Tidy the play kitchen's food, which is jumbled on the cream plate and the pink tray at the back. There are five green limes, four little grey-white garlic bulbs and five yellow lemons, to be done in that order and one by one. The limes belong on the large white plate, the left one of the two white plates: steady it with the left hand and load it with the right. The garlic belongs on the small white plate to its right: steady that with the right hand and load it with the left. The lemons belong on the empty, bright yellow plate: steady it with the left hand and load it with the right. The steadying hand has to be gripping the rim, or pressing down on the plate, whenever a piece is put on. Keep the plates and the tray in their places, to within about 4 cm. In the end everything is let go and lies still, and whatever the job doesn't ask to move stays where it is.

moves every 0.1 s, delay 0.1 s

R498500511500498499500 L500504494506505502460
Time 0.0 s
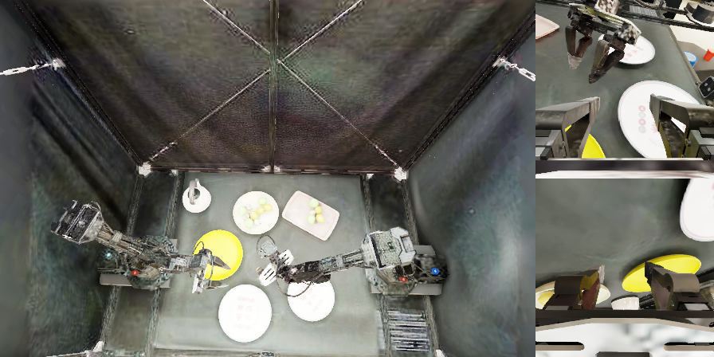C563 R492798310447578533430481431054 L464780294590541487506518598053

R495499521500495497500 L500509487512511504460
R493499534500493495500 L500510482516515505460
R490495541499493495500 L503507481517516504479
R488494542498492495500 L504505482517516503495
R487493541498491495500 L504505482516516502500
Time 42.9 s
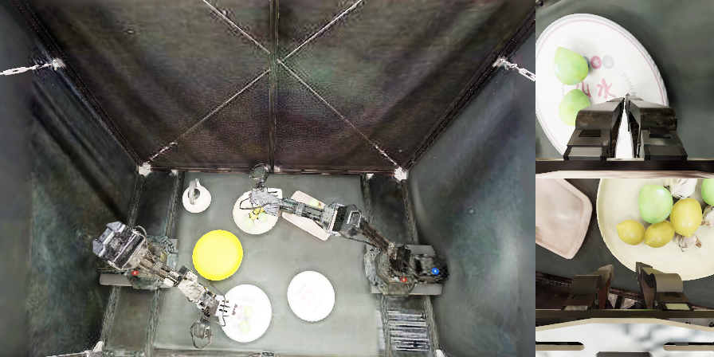C563 R500795377518591537402521498042 L464812267540589478588456481000

R537503484500500500510 L494506504
R538504483 L494507504
R538505482 L494506504
R538506483 L494506503
R526506488 L494507504
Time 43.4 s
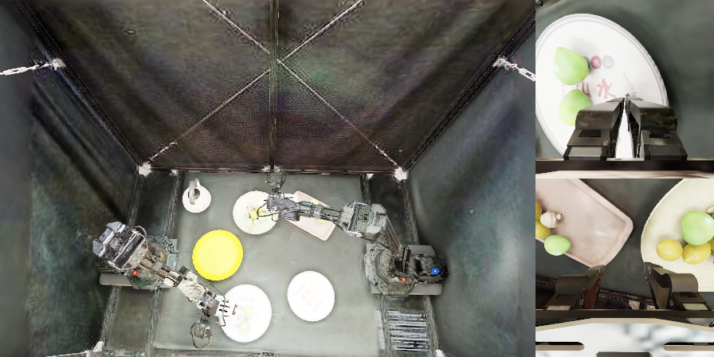C563 R515794370517591537402519498052 L464812267540589478588456481000

R524507489 L494506504
R525508489 L494506504
R525507489 L494506504
R518507493 L494506503
R516508493 L494506504
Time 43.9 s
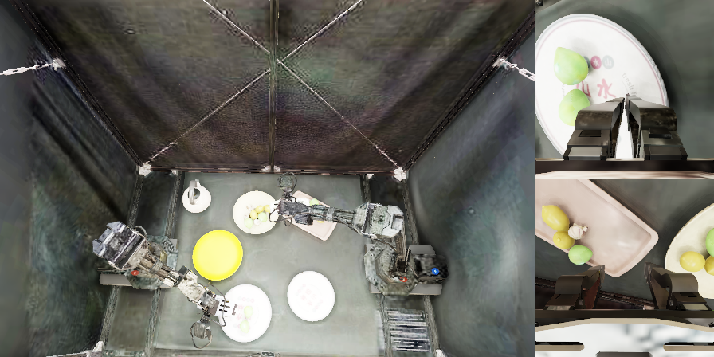C563 R523793367516591537402519498052 L464812267540589478588456481000

R516508493 L494506504
R516508493 L494506504
R513508494 L494507504
R512508495 L494506503
R512509495 L494506504
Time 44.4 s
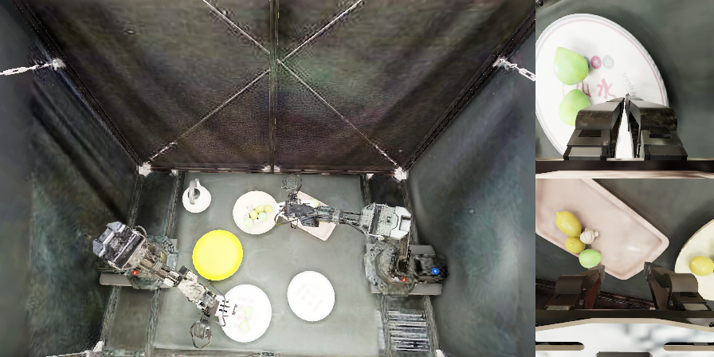C563 R528793364516591537402518498052 L464812267540589478588456481000

R513508495 L494507504
R511508495 L494506504
R509509497 L494507504
R507509497 L494506504
R506509498 L493507503
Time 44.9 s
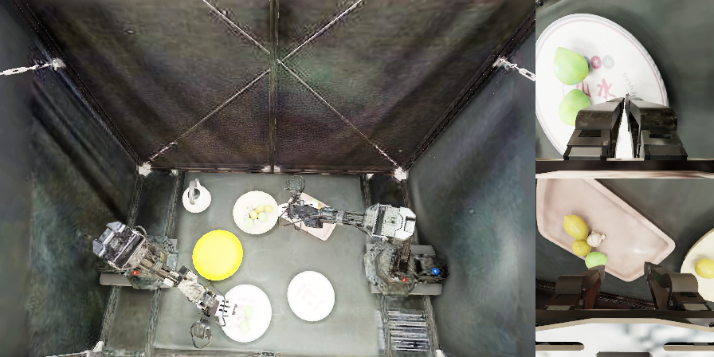C563 R530793363516591537402518498052 L464812267540589478588456481000

R506509498 L494506504
R505508498 L494506504
R505509498 L494506504
R504507498 L494507503
R503507499 L494507504
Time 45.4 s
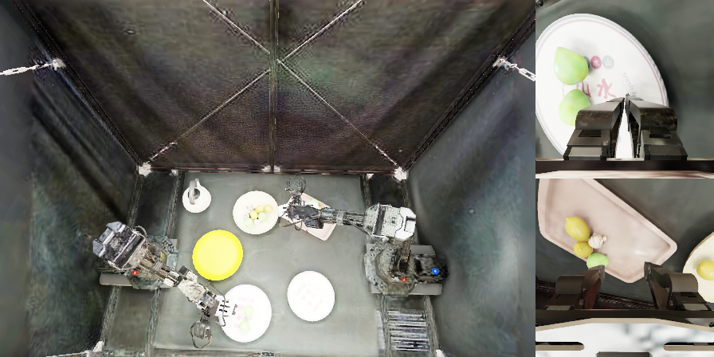C563 R531794363517591537402519498052 L464812267540589478588456481000

R502506499 L494507504
R501504499 L494506504
R500503500 L494506504
L494507504
L494507504
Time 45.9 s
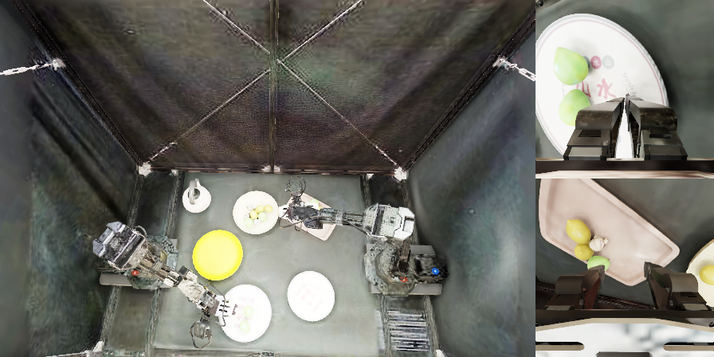C563 R532795363518591537402520498052 L464812267540589478588456481000

L494506504
L494506504
L494506503
R509503507 L494507504
R518507514 L494506504
R526508521 L494507503
R530507525 L494506504
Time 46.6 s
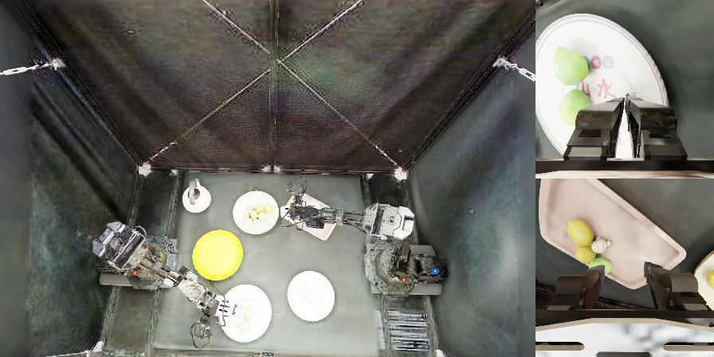C563 R535798365519591536402521497052 L464812267540589478588456481000

R527505524 L494507504
R525506521 L494507504
R520506516500499500500 L494507504
R515504513 L494507504
R510506510 L494507504
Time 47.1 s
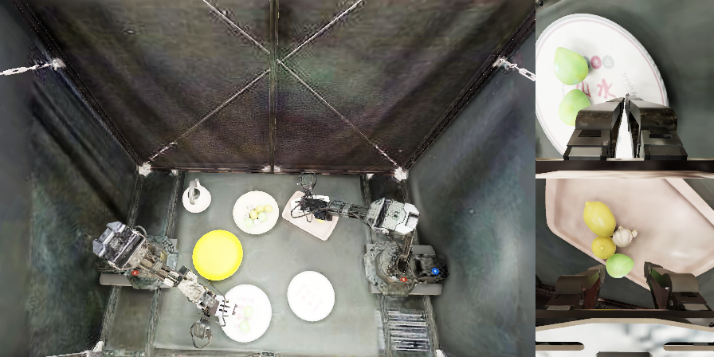C563 R545803373519591536402521497052 L464812267540589478588456481000

R509509509 L494507504
R508512508 L494506504
R507514507 L494506504
R507515507 L494506504
R507516507 L494507504
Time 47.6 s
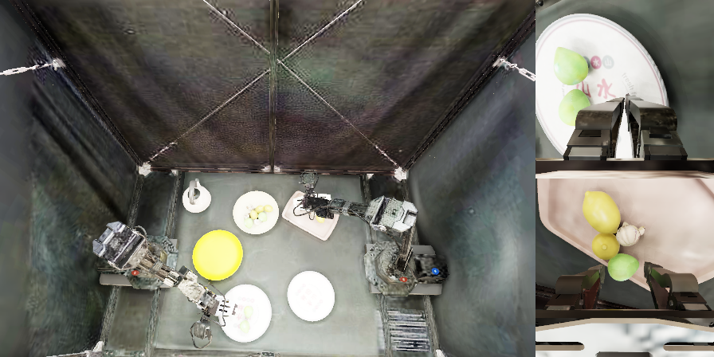C563 R546807376518591537402521496052 L464812267540589478588456481000

R507511505 L494506504
R505505503 L494507504
R504502501 L494506504
R503501501 L494506504
R504502501 L494506504
R503501501 L494506504
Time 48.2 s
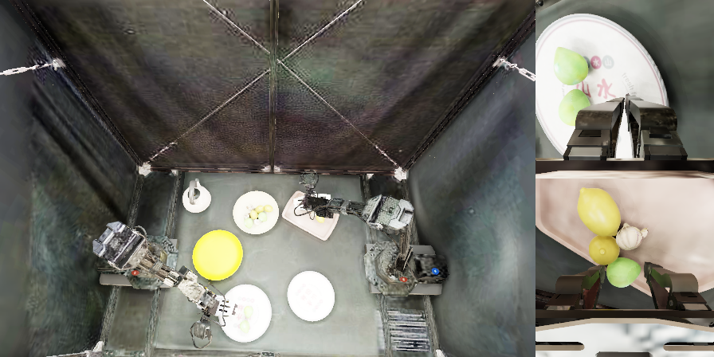C563 R548810378518591537402521496052 L464812267540589478588456481000

R502501500 L494507504
L494506504
R501500500500500500460 L494507504
R500499501501500500460 L494507504
R500499500501500500460 L494506504
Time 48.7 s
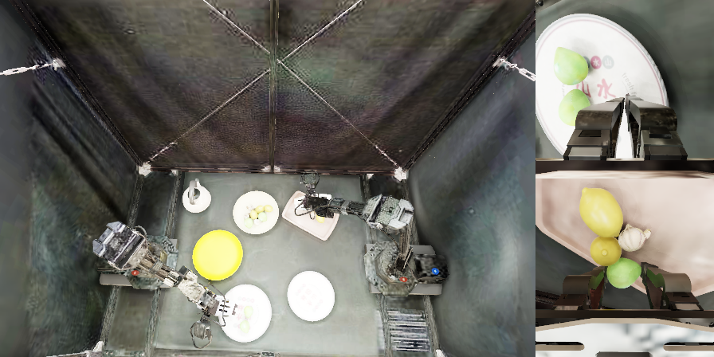C563 R548810378518591537402521497042 L464812267540589478588456481000

R500500500500500500460 L494507504
R499500500500500500460 L494506504
R501490498 L494507504
R502480497 L494506503
R504466495 L494506504
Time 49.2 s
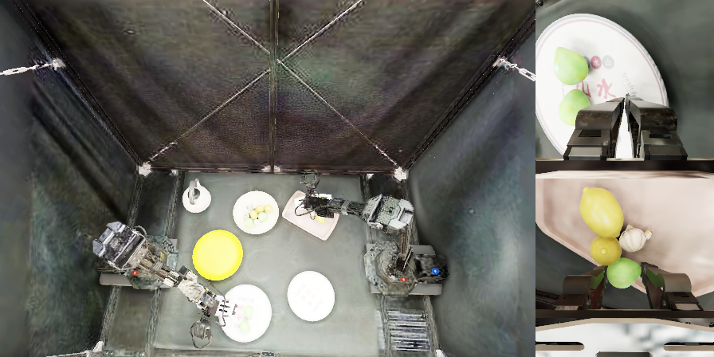C563 R549808378519591536402522497041 L464812267540589478588456481000

R506458493 L494506504
R503470495 L494507504
R501485497 L494507504
R498494498 L494506504
R499495498 L494506504
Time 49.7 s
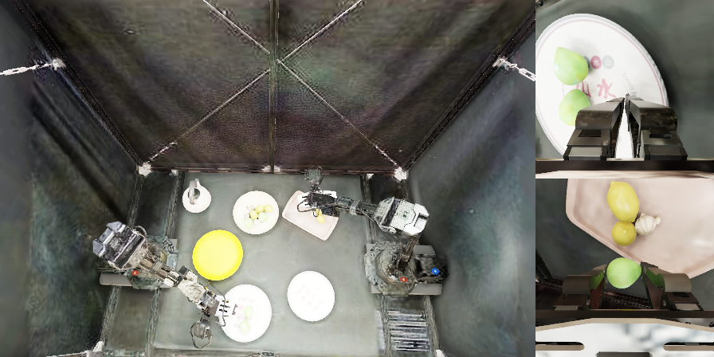C563 R551799376519591536402522498041 L464812267540589478588456481000

R498495499 L494507504
R498497499 L494507504
R498499499 L494506503
L494506504
L494506503
L494506504
L494506503
L494507504
L494506504
R491498489500495502490 L494507504
R482496479499490502490 L495506504
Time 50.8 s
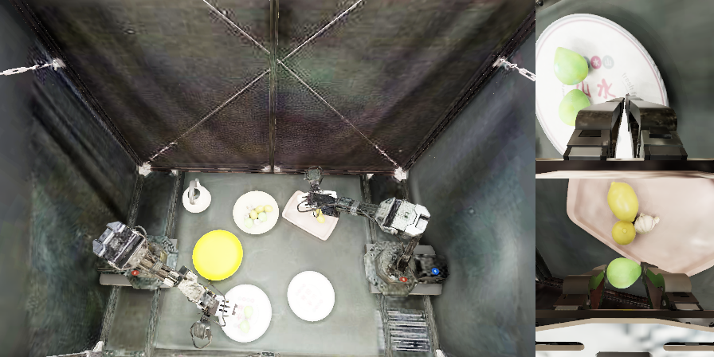C563 R550797375518591537402521496041 L464812267540589478588456481000

R476497470499485502490 L494506503
R475498468499483503490 L494506503
R476499469498481503490 L494507504
R477499469498481503490 L494506504
R477500469498480503490 L494507504
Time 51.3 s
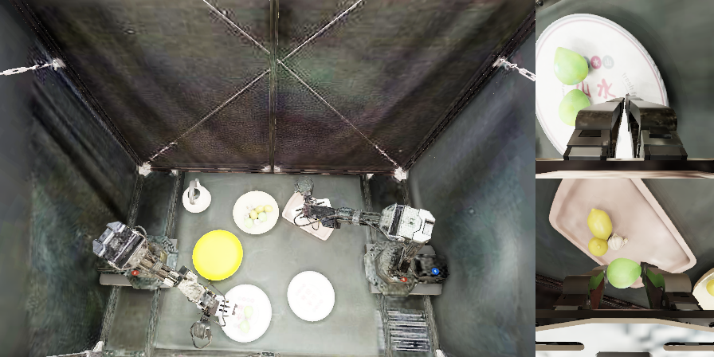C563 R539796362504592538406516470041 L464812267540589478588456481000

R476500469499479504490 L494506504
R476500469498478504490 L494506503
R477500469498478504490 L494507504
R478500471498479504490 L494506504
R478501471498479504490 L494506504
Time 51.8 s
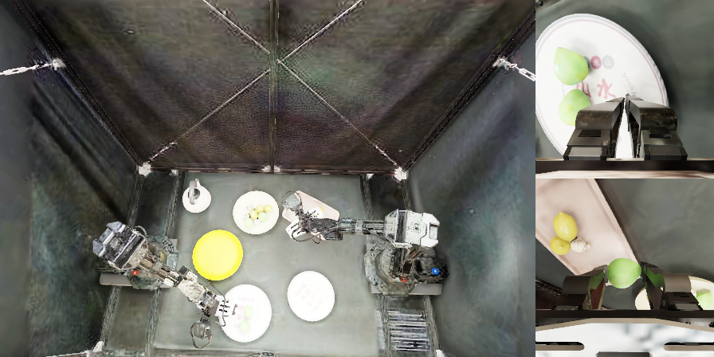C563 R528795348486593534421510439041 L464812267540589478588456481000

R478501472498478504490 L494507504
R479502472498478503490 L494507504
R479502473498479504490 L494506503
R479502472498479504490 L494506503
R479502472498479504490 L494507504
